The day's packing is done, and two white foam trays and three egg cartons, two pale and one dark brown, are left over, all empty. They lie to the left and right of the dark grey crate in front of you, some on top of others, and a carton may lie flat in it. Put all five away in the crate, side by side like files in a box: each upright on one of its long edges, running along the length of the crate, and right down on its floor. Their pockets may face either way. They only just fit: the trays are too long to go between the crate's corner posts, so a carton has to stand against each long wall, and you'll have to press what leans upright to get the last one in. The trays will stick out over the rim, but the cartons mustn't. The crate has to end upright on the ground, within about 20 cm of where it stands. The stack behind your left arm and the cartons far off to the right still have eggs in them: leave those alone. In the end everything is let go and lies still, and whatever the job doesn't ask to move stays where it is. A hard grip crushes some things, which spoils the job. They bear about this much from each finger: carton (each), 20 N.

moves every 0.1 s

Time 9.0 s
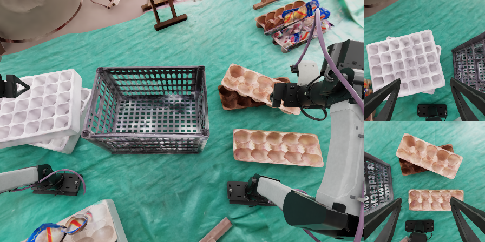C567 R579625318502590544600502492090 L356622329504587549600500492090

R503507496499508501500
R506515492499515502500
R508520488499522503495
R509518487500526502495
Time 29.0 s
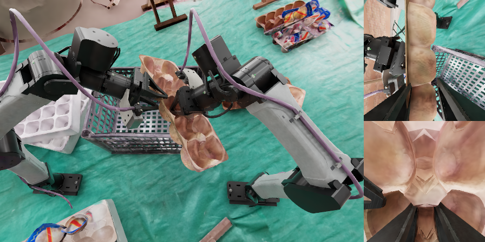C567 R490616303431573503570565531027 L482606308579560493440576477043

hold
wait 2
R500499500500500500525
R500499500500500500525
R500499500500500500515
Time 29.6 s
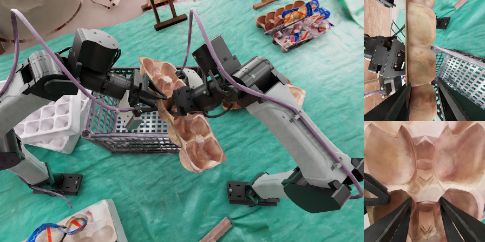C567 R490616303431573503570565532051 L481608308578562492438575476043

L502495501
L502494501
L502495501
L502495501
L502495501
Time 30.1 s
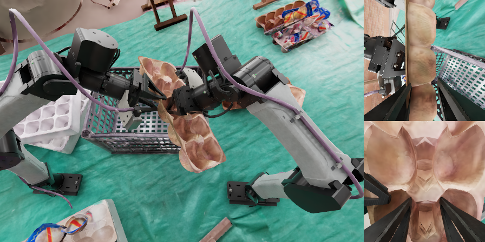C567 R489615303431572503569565532051 L481607307578562492439575476043

R510491499 L503496501
R521480499 L502498501
R521479497 L502499501
R527478495498501500500
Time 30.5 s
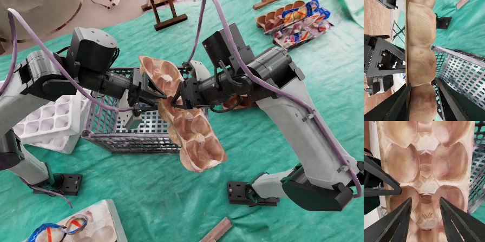C567 R494608305430571507569565532051 L482606308579561493440576476043

R529481491495501499500
R532483493493507499500
R532486496492512500500
R530496497489517500496
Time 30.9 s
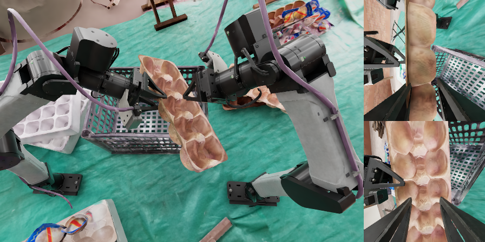C567 R502602306431571510571565526051 L482606308579560493440576476043

R530498498488521502500
R531499501489523502495
R531503504489525502500
R531508509488526501500
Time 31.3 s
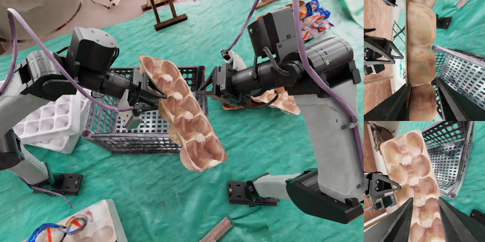C567 R512602308433572520573568499046 L482606308579560493440576476043

R531513513488526500500
R531515517489527500500 L498504513496494501500
R532516518489527499500 L496507525492487502500
R533517518490527499500 L491508533489481503500
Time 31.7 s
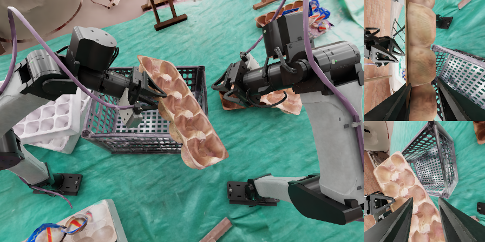C567 R521607314440575527570566471046 L481606310579561495441575471043

R534518519491527499500 L486508538487477503500
R535521519491527499495 L480507535486475504500
R536522519491527499495 L476506529486475504500
R537522519491526499500 L471504521486475505500
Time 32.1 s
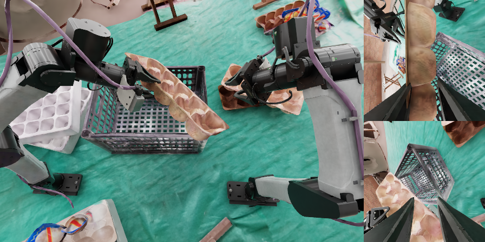C567 R532613320449579533559560447042 L476608320578563506448569450043

R537523519492526499500 L465502515486475505500
R526517513494519499500 L471500509489481504500
R526520513494519499500 L470502506489481504500
R529521514493520499500 L469506504488480505500
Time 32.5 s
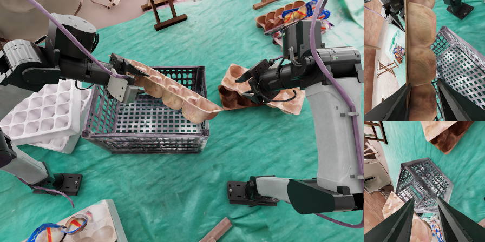C567 R541619325457582538547556432042 L468606322575565514457563435043

R526521512494517499500 L474510504489483505500
R528523513493519499495 L472511502489482506500
R529527514492520499495 L472512501488481506500
R526524512493517499500 L475513500489483506500
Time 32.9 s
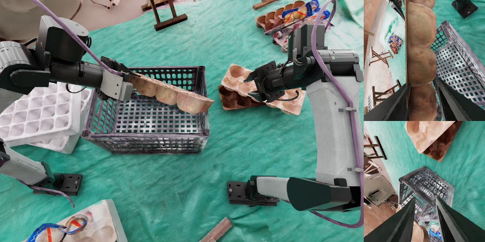C567 R549624329464584539534551421037 L462608321569570519466555423043

R529527513492519499500 L476517498488483506500
R531528513492520499500 L477521497487482506500
R527525510493518500500 L480521497489484506500
R529529511492519500500 L484527496488484507500
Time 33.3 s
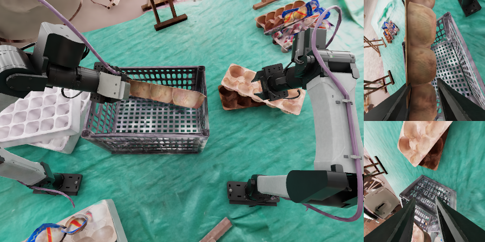C567 R556630332470587539521546414037 L457612321564574522475546415043

R529531511492521500500 L487532495486483507500
R525527509493518499500 L489530494488486507500
R526529509493519499500 L492535493487488507500
R528530509493520499500 L495539493486489507500
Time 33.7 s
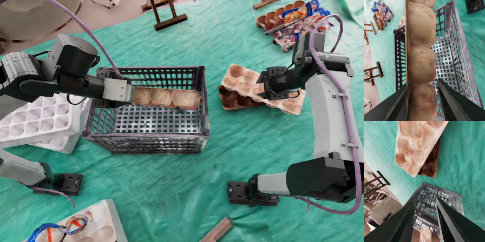C567 R564638336476589539503541409037 L454621319555581520485533407043

R525528507493518500500 L496538493487490506500
R526531507492519500495 L499540493487492506500
R525532508492520500495 L503543494487493505500
R523531506493519499500 L504542495487495505500
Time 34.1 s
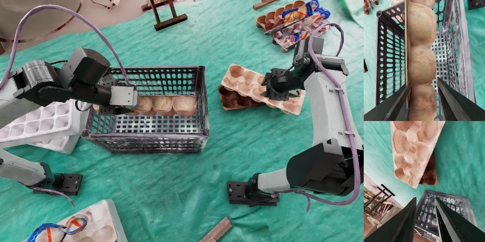C567 R571646339482591537487535407033 L453631316549586515492521403043

R522534506492520499500 L506548493485496505500
R521534505493520499500 L507549493484498505500
R520533505493520499500 L506548492485498505500
R516525502494515499500 L504537493488499504500
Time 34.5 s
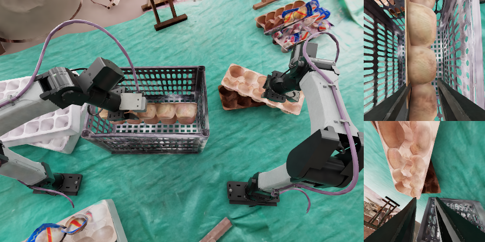C567 R575653342487593534473530408033 L454641315546589507494511401043

R513521501495513499500 L502531493489499503500
R511520500495512499500 L501527494490500502500
R510521498495511499500 L501529493490500502500
R509522497494510499500 L500530493490500503500
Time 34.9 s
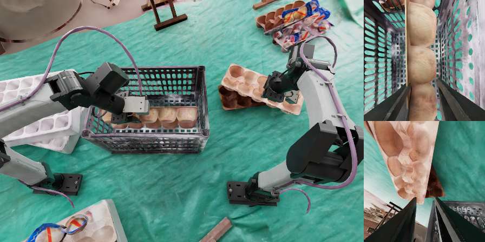C567 R578658344491594533463528411033 L455647313545589501494504400043

R508520496494509499500 L499528494490500503500
R508517496495508499500 L499524496491500503500
R507517495495508499500 L498523496491500503500
R507517494494508499500 L497524496492500504500
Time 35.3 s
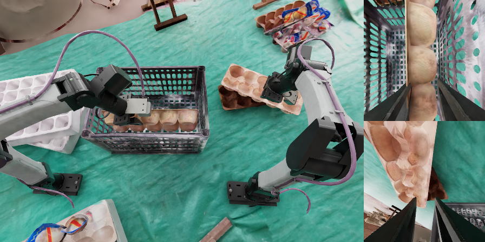C567 R579660345492594533458527413033 L456650312545589498494500400043

R507518494494507499500 L497525495491500504500
R507516494494506499500 L496523495492500504500
R506513493495505499500 L496519496493500503500
R505510492496504499500 L496516496494500503500
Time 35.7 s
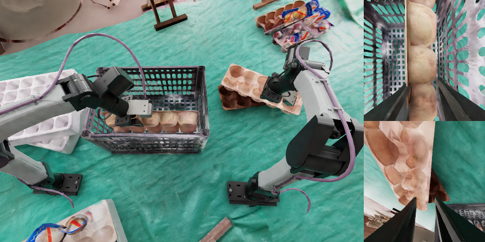C567 R579662346493595531455525414033 L456653312544590495494498400043

R504509492496503499500 L496515497495500503500
R504509491496502499500 L496515497495500503500
R504509491496502499500 L495515497495500503500
R503508492496502499500 L496514497495500503500
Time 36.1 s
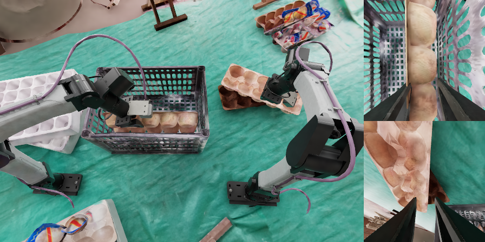C567 R580664345494595530454524415033 L456655312543590493494495400043

R502505495497502499500 L497509498496500503500
R501502497 L498503498
R500502497 L498500498
R499502497 L499497499
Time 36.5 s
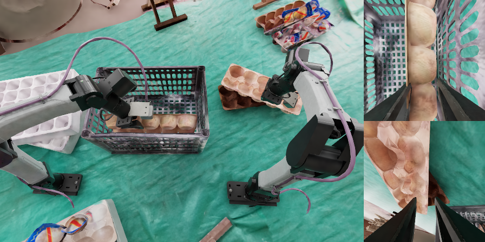C567 R581664345496596529453524415033 L455657311541591491494492400043

R499502498 L500497500
R499501499 L500497500
L501496501
L501496501
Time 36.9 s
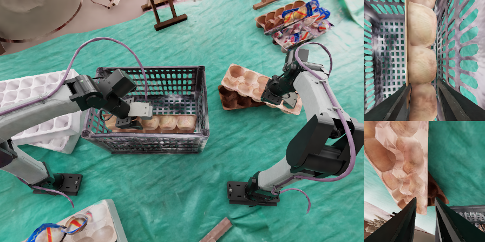C567 R581665344495596528453523415033 L455657311541591490494492401043

L502496501
L501497501
hold
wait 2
R497511503 L500509497495500499500
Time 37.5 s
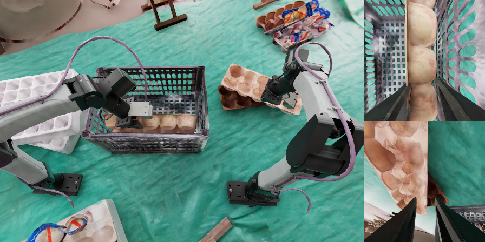C567 R581665344495596528453523415033 L455657311541591490494492400043

R495523505501499500500 L501518493489500499500
R496523504 L500519493489500500500
R496524508 L500525491488500501500
R497519513503499499500 L499527490489500501500
